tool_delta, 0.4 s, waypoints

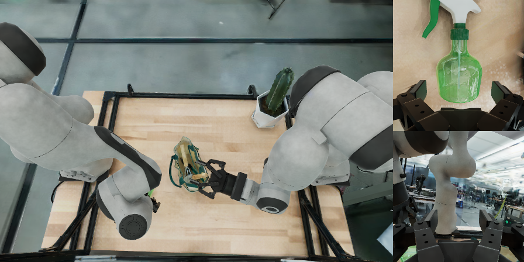R 0 808 223, -93 -18 32, 34 -17 92, 55. L -208 925 165, -16 90 41, -86 -33 38, 85. Camera 1024, 0 90 43, 100 0 0

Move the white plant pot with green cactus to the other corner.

R523588458443480511530 L500500500500500500501
